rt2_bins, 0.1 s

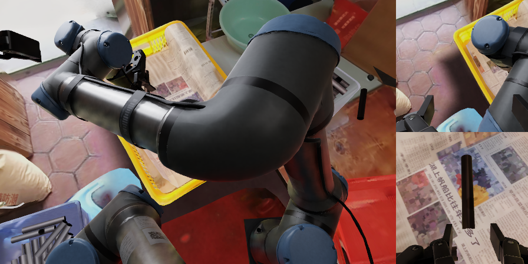R 494 118 81, 0 -50 -86, -100 1 0, 45. L 367 309 425, 48 2 -87, 0 -100 -2, 88. Camera 69 4 760, 38 -5 -92, -6 -100 3

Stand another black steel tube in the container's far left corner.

0 128 127 124 128 128 128 122 128 128 128 128 128 128 0
